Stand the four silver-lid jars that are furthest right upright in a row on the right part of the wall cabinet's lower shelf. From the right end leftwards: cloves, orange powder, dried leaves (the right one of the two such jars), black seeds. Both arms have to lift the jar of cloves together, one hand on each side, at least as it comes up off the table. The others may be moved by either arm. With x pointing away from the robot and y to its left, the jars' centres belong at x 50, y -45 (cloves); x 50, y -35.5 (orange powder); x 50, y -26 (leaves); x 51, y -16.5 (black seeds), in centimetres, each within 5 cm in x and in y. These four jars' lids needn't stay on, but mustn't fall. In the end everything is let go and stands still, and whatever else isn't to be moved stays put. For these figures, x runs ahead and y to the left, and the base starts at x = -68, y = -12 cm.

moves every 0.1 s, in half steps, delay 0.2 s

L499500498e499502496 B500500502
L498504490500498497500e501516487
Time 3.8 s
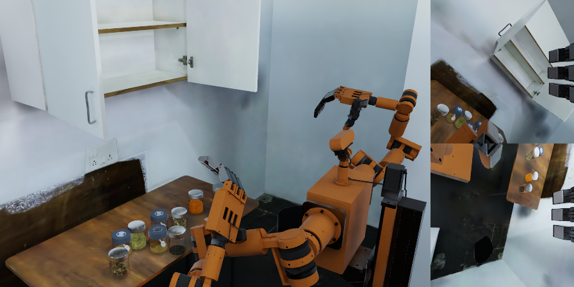C520 R656648723499600500516500401114e734681735 L493665541425539553468408522121e494718543 E500517

L496506481499496496500e499528471
L493508473498494497500e499540457
L494510463497494495500e502550440
L495510457495492493500e506558425
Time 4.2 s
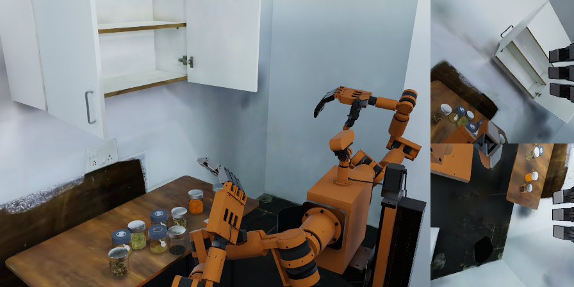C520 R656648723499600500516500401114e734681735 L493665538424540551466408521121e494721539 E500517

L496508452494490495500e512562409
L500504451491492494500e519560397
L504498453490494492500e527556384
L508492458487494492500e535548376
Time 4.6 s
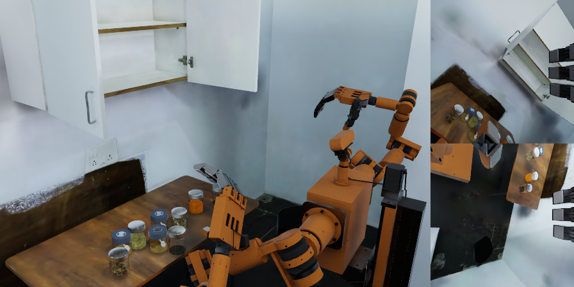C520 R656648723499600500516500401114e734681735 L492667529422544544462410523121e496732522 E500517

L509486467486494490500e541534367
L508478477484498487500e548518362
L508472490481500486500e554498356
L505468507480502485500e555478358
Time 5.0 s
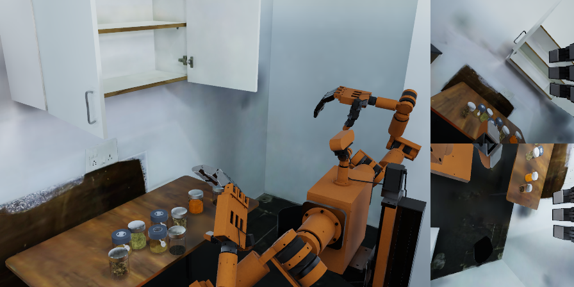C520 R656648723499600500516500401114e734681735 L494664521423552535456415529121e503741495 E500517

L500470524479506480500e554458368
L492468542479506476500e547436378
L486474561479508473500e540418392
L478482578480508470500e529406412
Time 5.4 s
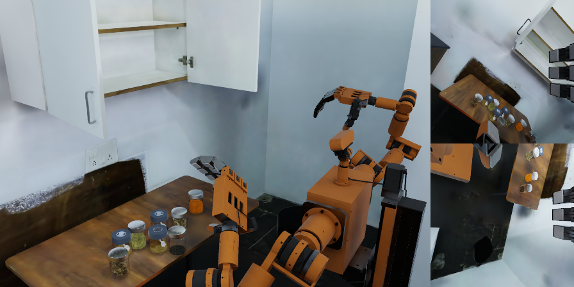C520 R656648723499600500516500401114e733681736 L495656524431568527446428544121e514732464 E500517

L470496594477508467500e517392430
L465510604479508466500e503388452
L462532614478506461500e491388472
L459548618478504461500e480394492
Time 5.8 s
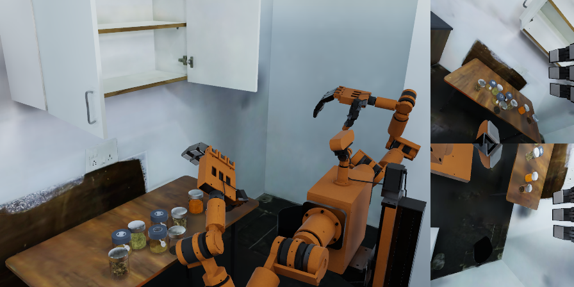C520 R655648723499600500517500401114e733681736 L490655543450584518436449558121e518712448 E500517

L459564620480502460500e469402512
L463586620477500460500e462414526
L469596611480498463500e457428537
L475604602479498466500e456442545
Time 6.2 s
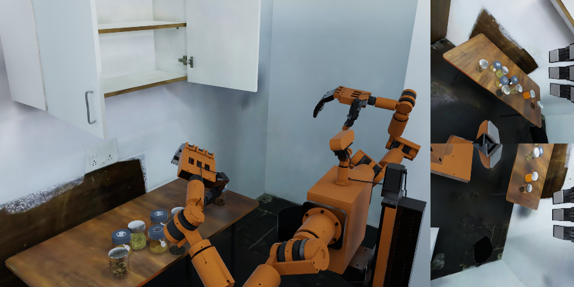C520 R655648723499600500517500401114e733681736 L483665565472596506428475565121e514694447 E500517

L481608588480496468500e455456551
L488610578481496469500e457470551
L494604565482496474500e462480548
L500592553485496479500e467486544
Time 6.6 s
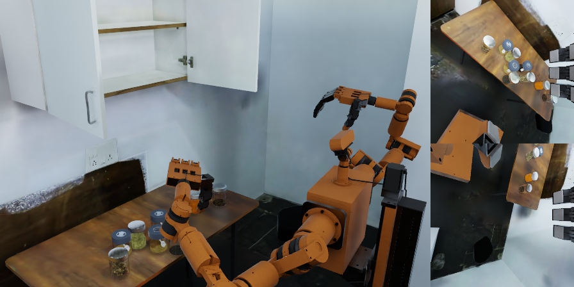C520 R656648723499600500516500401114e733681736 L479689588499599489425506565121e504681457 E500517

L501578540488496482500e475492534
L501556526491496487500e482496527
L500534514495498493500e490500514
L498514504e496502505
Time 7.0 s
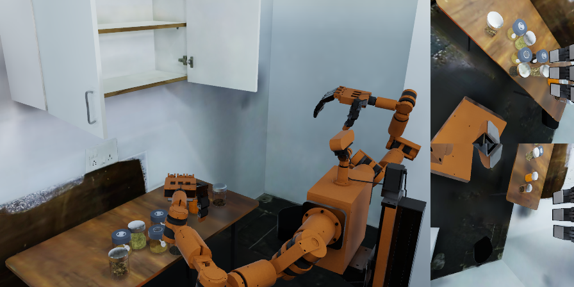C520 R656648723499600500516500401114e733681736 L479705598511597480425522563121e499678465 E500517

L496504501
L494502499
L494502499
L494502499
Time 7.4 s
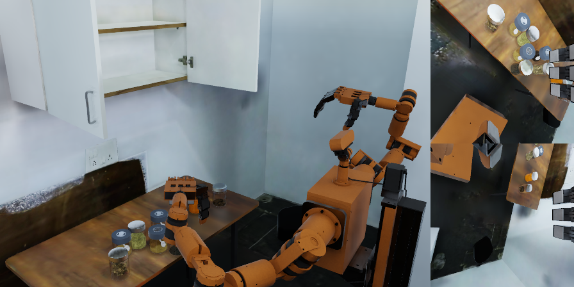C520 R656648723499600500516500401114e733682736 L479707598512597479425523563121e498678466 E500517

L494502499
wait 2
R499502503e498502501
R496508508501498497500e496508505
R490516517499494496500e494516509
R485526527499492491500e489526512
R482534534499490491500e486534515
R477544540498486490500e483546517
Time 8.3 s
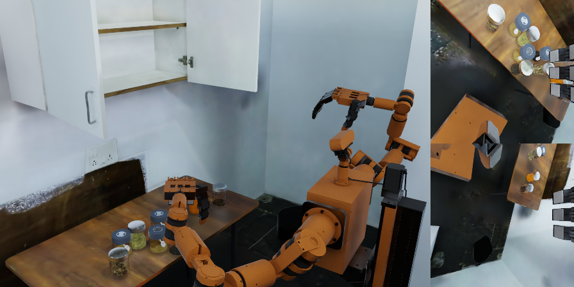C520 R655650726502600501519500402114e732684737 L479707598513597479425523562121e497678467 E500517

R472554544499484488500e480552516
R466564546499482488500e479562515
R461574546496480488500e476570512
R457584547495478489500e477576506
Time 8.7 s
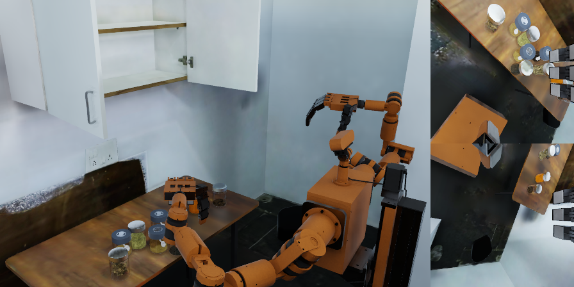C520 R650661735511599501529498404114e728695740 L479707598513597479425523562121e497678467 E500517

R453592545495476493500e476586500
R449602538497476495500e476592490
R447612532495476496500e476596480
R442622525494476499500e477600470
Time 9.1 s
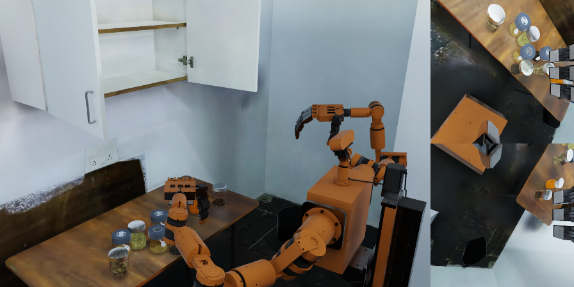C520 R640679745518598503544495410114e723711741 L479707598513597479425523562121e497678467 E500517

R440626515493478505500e480600458
R439632503492480506500e484600445
R441636492490484507500e486594434
R440636481491486508500e488590423
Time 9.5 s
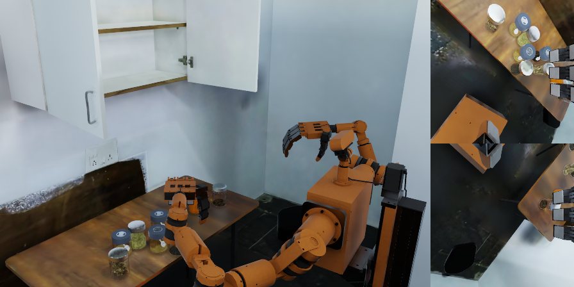C520 R628706750517598504559493419114e719732734 L479707598513597479425523562121e497678466 E500517

R442636469491488511500e491582414
R447634459489492512500e493576402
R450628449489498512500e496566396
R451624439488502511500e497556390
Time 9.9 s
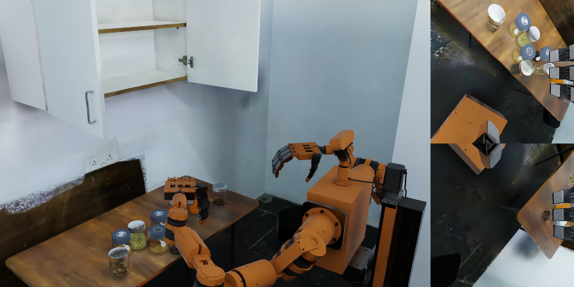C520 R614738746509600501568495427114e717752714 L479707598513597479425523562121e498678466 E500517

R455616431488504511500e498544387
R460608428488506511500e498534385
R464600423487508509500e495524384
R469594420489510505500e496514386
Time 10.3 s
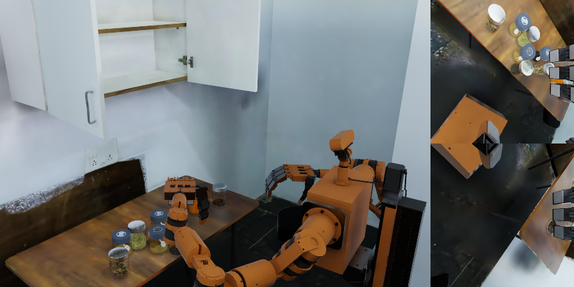C520 R605761734502600496567496426114e716762694 L479707598513597479425523562121e498678466 E500517

R472582420491512504500e497504390
R475572422491514504500e496496396
R479562424489514502500e494490400
R482554428490512500500e493486412
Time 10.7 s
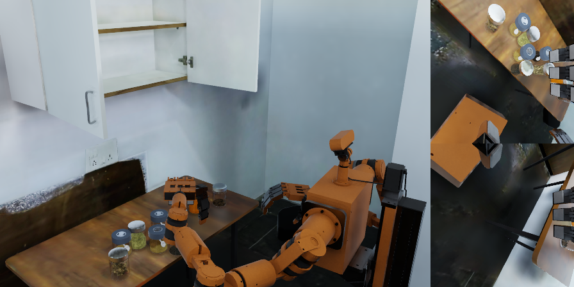C520 R598782716496599489560494420114e715764668 L479707598513597479425523562121e498678466 E500517

R484548431492510498500e493482420
R487540439493510497500e492480428
R488530447494510499500e493480437
R491524455496510498500e492480447
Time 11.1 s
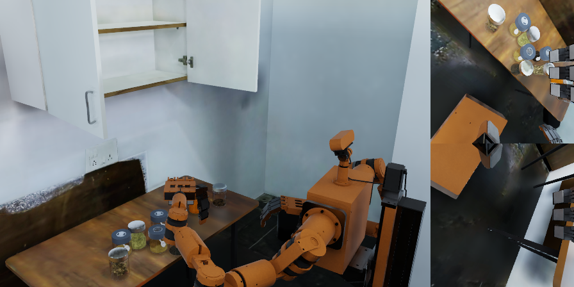C520 R594793702496599485553489416114e714762651 L479707598513597479425523562121e498678466 E500517

R494518463496508498500e494484460
R495512475e496488473
R497506485e495494486
R499502496e498498494
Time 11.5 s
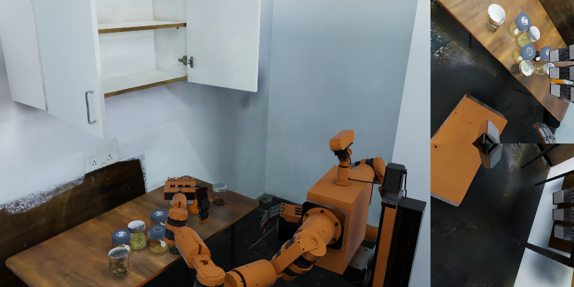C520 R593797694496598483549487414114e713759642 L479707598513597479425523562121e498678466 E500517

hold
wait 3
R500454500
R500406500
R500392500
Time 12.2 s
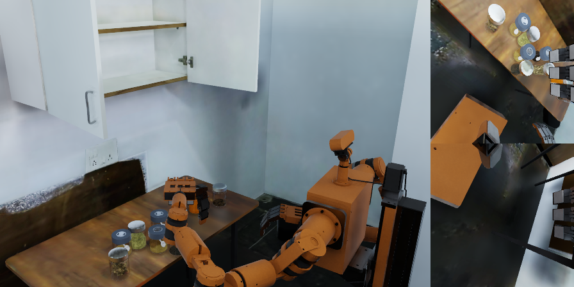C520 R593794694496598481548485413114e715758642 L479707598513597479425523562121e498678466 E500517

R501394502
R502398503
R502396503
R501418504
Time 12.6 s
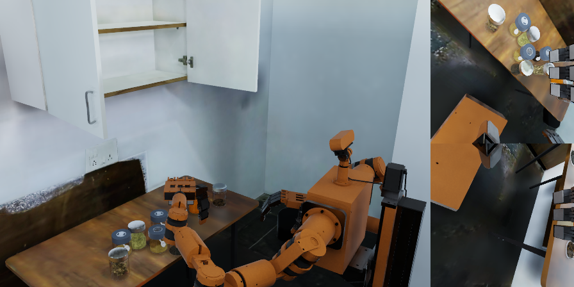C520 R593773693495598480548484414114e722756649 L479707598513597479425523562121e498678466 E500517

R501438504
R501446502
R500444500 L502506499
R500444500 L502512499
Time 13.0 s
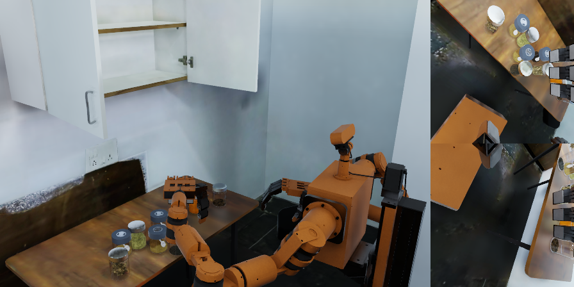C520 R593756693496598481549485414114e726749659 L479705599512597480425523562121e497674466 E500517

R501444502 L500514500
R500444500 L502516499
R498446501498500501500 L501518497
R500464500499502496500 L501520497
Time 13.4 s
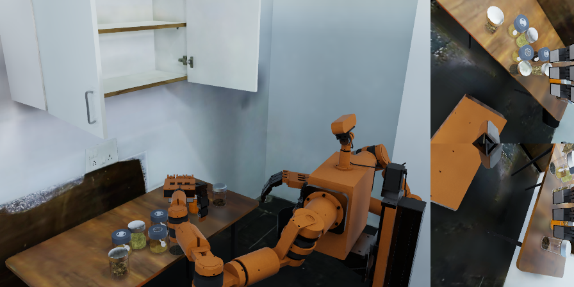C520 R593747693495598482549486414114e725740657 L479704599512597480425523562121e497670466 E500517

R502464499e488456479 L500520500
R501452502e486454476 L499520498
R500444500 L501520497
R500444500 L501520497
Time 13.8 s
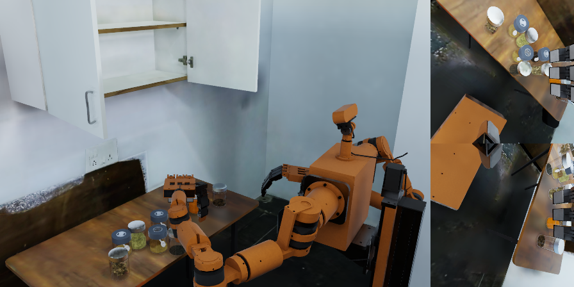C520 R593737693497598481548485414114e723730654 L479704598513597480425523562121e497665466 E500517

R500442500 L502520499
R500444500499500503500 L500518500
R502464499501502497500 L501520497
R499464498 L501520497
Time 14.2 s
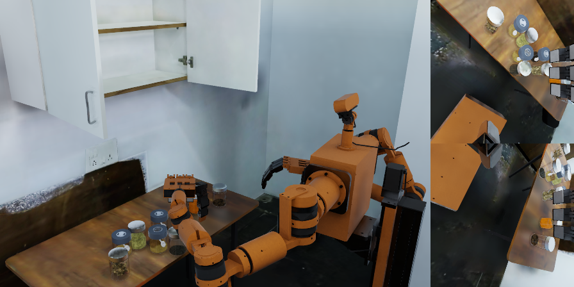C520 R593727693496598482548486414114e722721653 L479704598513597480425523562121e497662466 E500517

R500452500 L500520500
R500444500 L500520500
R500444500 L502518499
R500466500 L502518499
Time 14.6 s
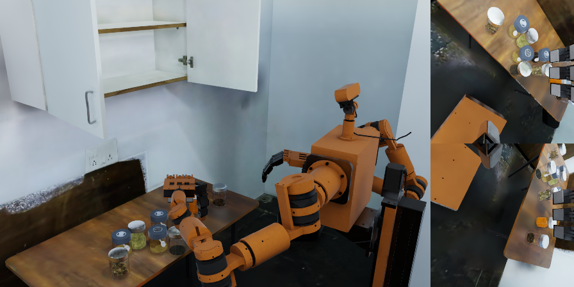C520 R593717693496598482548486413114e722712652 L478704598513597480425523562121e498658466 E500517

R500486500 L499520498
L497522499
L500518500
L500512500
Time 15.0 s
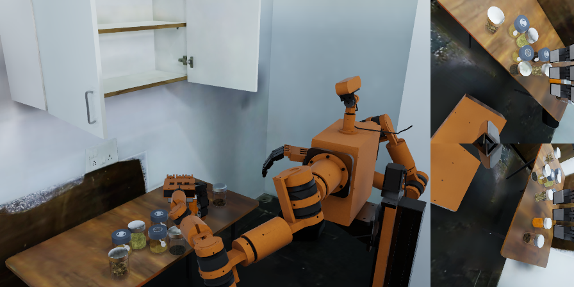C520 R593713693496598481548486414114e722707652 L478705598513597480425523562121e498656467 E500517

L499508498
hold
hold
hold
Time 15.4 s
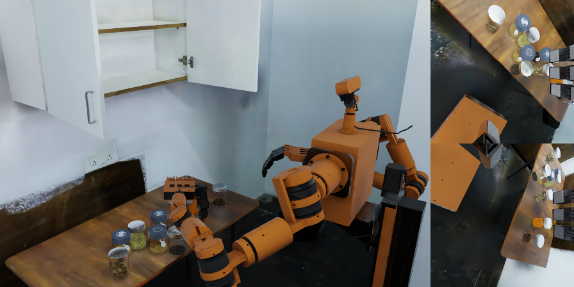C520 R593713693496598481548486414114e722707652 L479707598513597480425523562121e499658467 E500517

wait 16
R500500500500500500500 B504498497
B509496495
B513495493
B517493492
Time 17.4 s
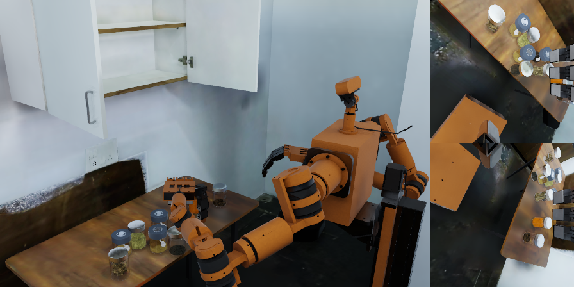C520 R593713694496598482548486414114e722707652 L478707599513597480425523562121e498658468 E500517

B518492491
B518492490
B518492490
B518492490
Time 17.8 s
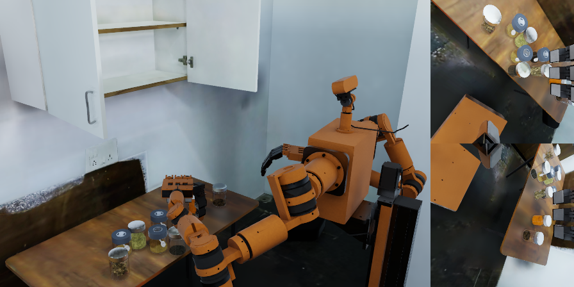C520 R592713697496598482547486413114e720707654 L476707604512597480426523563121e495658472 E500517

B518492490
B518492490
B518492490
B518492490
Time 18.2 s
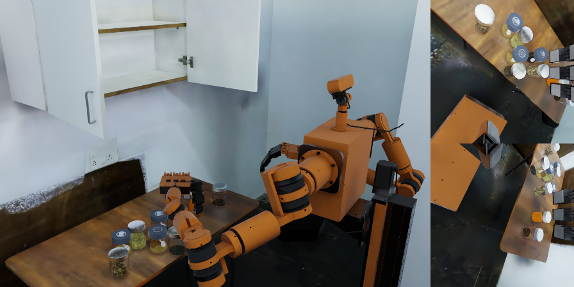C520 R591713702495598482546486412114e719707657 L474707610512597479427523564121e490658478 E500517

B518492490
B518492490
B518492490
B518492490
